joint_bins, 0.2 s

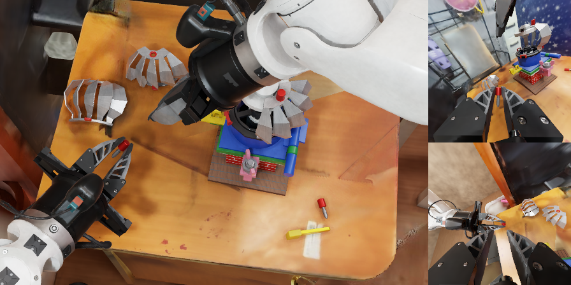R joints -18 -58 1 -83 79 44 25, 420 71 252, -6 71 -70, 84 -35 -43, 28. L joints 16 -35 50 -106 -43 -23 45, 411 140 159, 80 -50 -34, -60 -70 -38, 11. Camera 95 19 924, 39 -1 -92, -2 -100 0

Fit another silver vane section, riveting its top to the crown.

138 114 113 148 124 124 148 89 134 127 128 128 141 124 143 0
